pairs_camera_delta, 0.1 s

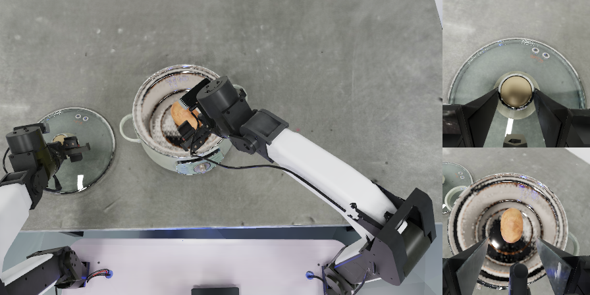R -47 -68 801, -44 -18 88, 72 -65 23, 68. L -392 -7 917, -12 -32 94, 98 -19 6, 45. Camera 913, 0 -34 -94

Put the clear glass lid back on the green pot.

R: position x=+0 y=+3 z=-2 rotation rx=+0.4 ry=+0.0 rz=+0.5 grip=-1 | L: position x=+0 y=-3 z=-6 rotation rx=+0.2 ry=+0.1 rz=+0.5 grip=-45
